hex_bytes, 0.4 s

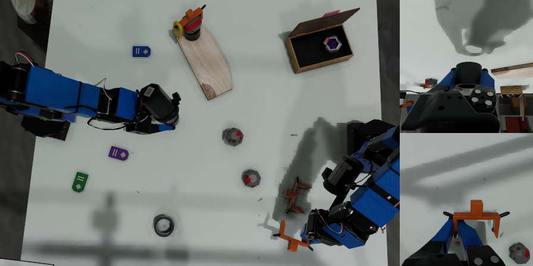R 192 645 -86, -22 93 -30, -93 -11 35, 4. L -64 678 141, 69 72 -6, 7 1 100, 38. Camera 722, 0 99 16, 100 0 0

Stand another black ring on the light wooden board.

800800800800800800FFF8A09D27BE686810674FFF
